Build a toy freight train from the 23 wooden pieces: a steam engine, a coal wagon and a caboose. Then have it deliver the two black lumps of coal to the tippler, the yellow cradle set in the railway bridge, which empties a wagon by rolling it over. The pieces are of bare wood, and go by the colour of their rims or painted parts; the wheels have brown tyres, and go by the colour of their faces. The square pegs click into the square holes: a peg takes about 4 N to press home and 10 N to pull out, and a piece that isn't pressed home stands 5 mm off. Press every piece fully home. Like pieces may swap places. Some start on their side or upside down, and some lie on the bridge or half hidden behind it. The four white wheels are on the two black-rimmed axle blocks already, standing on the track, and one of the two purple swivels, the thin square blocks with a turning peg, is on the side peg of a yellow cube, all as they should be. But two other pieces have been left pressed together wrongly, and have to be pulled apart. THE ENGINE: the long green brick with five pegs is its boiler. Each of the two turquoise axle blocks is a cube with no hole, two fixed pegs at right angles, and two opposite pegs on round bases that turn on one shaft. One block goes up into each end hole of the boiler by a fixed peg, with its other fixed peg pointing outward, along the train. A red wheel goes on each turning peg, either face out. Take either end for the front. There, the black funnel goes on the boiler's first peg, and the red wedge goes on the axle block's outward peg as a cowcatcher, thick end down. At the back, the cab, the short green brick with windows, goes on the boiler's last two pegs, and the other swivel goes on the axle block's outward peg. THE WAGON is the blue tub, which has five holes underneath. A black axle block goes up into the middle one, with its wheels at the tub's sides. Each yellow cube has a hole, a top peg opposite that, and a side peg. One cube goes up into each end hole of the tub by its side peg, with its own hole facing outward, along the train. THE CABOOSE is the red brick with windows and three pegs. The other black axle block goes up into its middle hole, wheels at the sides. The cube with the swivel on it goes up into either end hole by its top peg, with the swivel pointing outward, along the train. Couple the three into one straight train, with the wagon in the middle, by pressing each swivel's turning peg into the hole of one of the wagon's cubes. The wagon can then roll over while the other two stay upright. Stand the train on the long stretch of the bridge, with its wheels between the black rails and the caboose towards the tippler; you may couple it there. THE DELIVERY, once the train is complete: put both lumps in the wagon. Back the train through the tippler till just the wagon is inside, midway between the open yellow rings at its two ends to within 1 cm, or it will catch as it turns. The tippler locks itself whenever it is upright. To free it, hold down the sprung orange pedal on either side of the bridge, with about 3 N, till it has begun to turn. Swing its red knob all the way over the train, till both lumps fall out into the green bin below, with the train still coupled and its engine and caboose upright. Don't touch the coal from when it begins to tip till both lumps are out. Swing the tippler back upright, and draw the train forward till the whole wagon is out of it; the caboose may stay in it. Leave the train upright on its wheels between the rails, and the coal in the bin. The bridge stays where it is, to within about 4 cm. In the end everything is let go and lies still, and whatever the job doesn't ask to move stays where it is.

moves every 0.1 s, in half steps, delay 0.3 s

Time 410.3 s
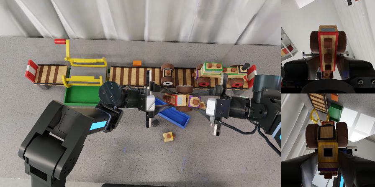C571 R534644296412540526492541409031 L526647297600495499499457590031

R486494496501480517490 L502502496498502501490
R481492493507484512490 L503502495
R477488491512486508490 L505502491
R474484490508494509490 L508502491
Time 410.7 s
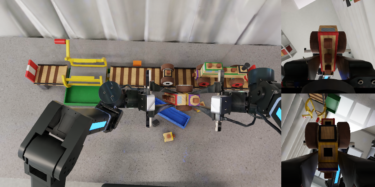C571 R533644297406532515500542409031 L526647297600495500498457590031

R471480487503500510490 L511504488496504501490
R471480487500502510490 L514504488494504502490
R470478492490498516490 L517504489493502501490
R467480491481492524490 L518506487493504501490
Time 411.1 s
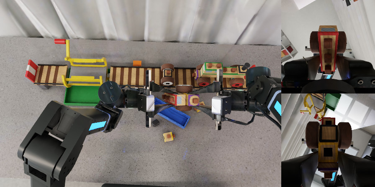C571 R532644297406530513502546411031 L526647297600495499499455589031

R470482489485486523490 L518506485493504501490
R474484488493484519490 L517506483494506502490
R476478486500490516490 L517502483498506501490
R474476485504496515490 L516504482498506501490
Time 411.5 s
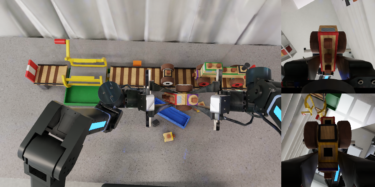C571 R532644297405529513500542409031 L526647297600495500498457590031

R473476486503498513490 L516502482498506501490
R473476489502496514490 L516502484
R473478489499496514490 L516504484496504501490
R474480488499494514490 L516506484496506501490
